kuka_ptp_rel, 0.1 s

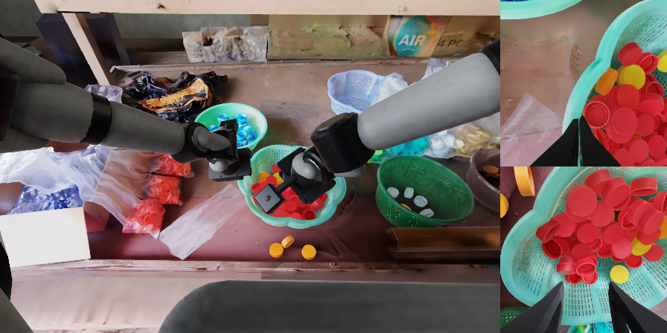R joints -97 28 -109 -114 13 41 -34, 411 -48 128, 30 -6 -95, 78 59 20, 38. L joints -76 38 -101 -92 123 5 18, 501 87 86, 46 -31 -83, -11 -95 30, 1. Torso joints 612. Base. Camera 62 59 564, 69 1 -72, 2 -100 0

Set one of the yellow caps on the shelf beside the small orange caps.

R: PTP_REL {A1 -0.01, A2 -0.46, A3 -0.38, A4 2.29, A5 -1.81, A6 -1.91, A7 -0.14}
R: GRIP(43.3)
L: GRIP(0.0)
